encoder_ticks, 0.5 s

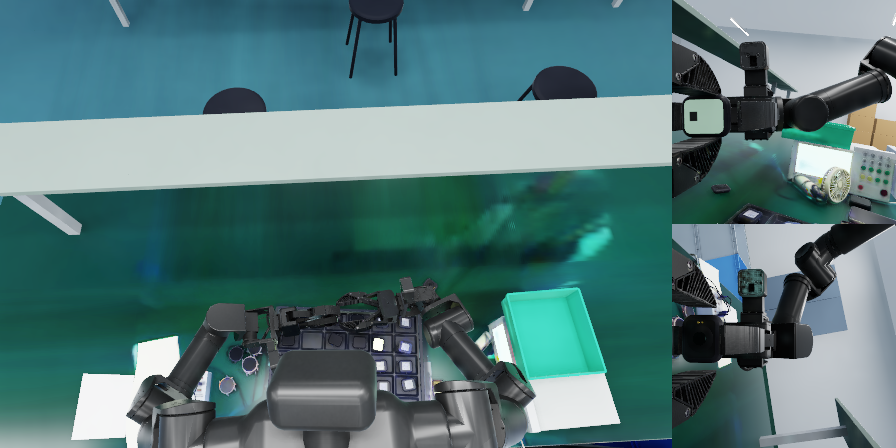R joints -7 -35 35 -77 -37 -19 74, 300 -45 211, -9 100 0, 98 9 -18, 56. L joints -12 32 -36 -79 -74 -59 24, 301 -32 210, 9 -100 -1, -17 -1 -98, 36. Camera 30 -19 1410, 42 -2 -91, -7 -100 -1
1968,1654,2451,1168,1625,1836,2890,56,1906,2411,1638,1148,1206,1373,2321,36

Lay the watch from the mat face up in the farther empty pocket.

1883,1601,2445,1234,1719,1810,2960,57,1891,2456,1648,1094,1264,1368,2120,25
